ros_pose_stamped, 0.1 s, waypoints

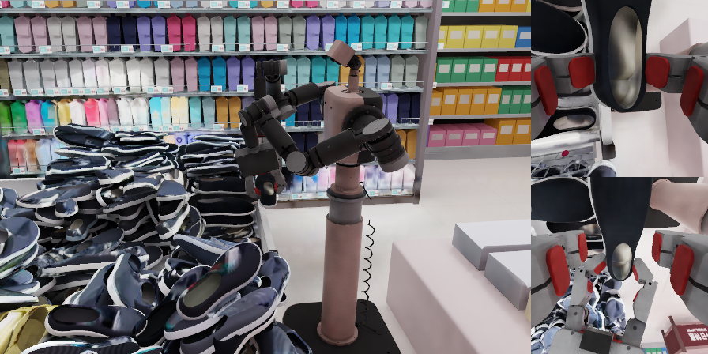R 339 -27 377, -4 26 -97, -100 3 5, 92. L 335 45 307, -24 -45 -86, -97 8 22, 33. Camera 525 1774 1015, -10 -93 -34, -99 10 0
right_pose: {position: {x: 0.3391, y: -0.0268, z: 0.3766}, orientation: {x: -0.687, y: 0.714, z: 0.107, w: 0.077}}
right_gripper: {position: 0.0924}
left_pose: {position: {x: 0.3352, y: 0.0449, z: 0.3068}, orientation: {x: 0.672, y: -0.691, z: 0.083, w: 0.253}}
left_gripper: {position: 0.0332}

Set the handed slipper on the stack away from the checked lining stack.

right_pose: {position: {x: 0.3391, y: -0.0268, z: 0.3726}, orientation: {x: -0.684, y: 0.718, z: 0.104, w: 0.072}}
right_gripper: {position: 0.0923}
left_pose: {position: {x: 0.3352, y: 0.0449, z: 0.3087}, orientation: {x: 0.673, y: -0.690, z: 0.082, w: 0.254}}
left_gripper: {position: 0.0021}
